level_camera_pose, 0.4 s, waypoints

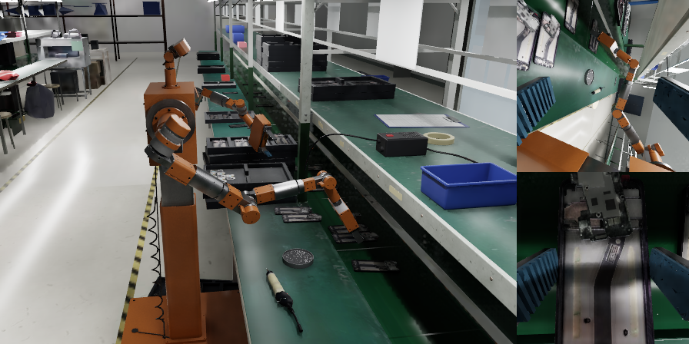R 385 851 1606, 50 87 5, 12 -2 -99, 74. L 59 612 2013, 46 35 -82, 21 -94 -28, 87. Camera 899, 0 34 94, 100 0 0
R596713651550587505512498401074 L515653753546535418521406472087

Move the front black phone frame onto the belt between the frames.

R601712653549587507514500401033 L515652753547535419521406472088
